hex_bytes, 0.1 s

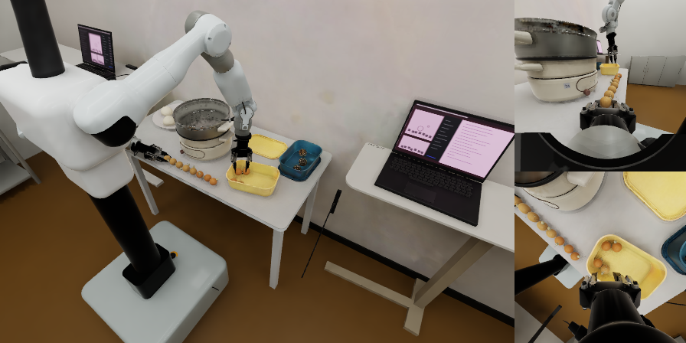R -76 814 893, -10 99 -14, 97 12 19, 48. L -475 894 1072, 92 31 -24, -25 0 -97, 36. Camera 913, 0 68 74, 100 0 0

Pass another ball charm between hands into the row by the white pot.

8057FD8B58097FD84F7288008008008008008006F0
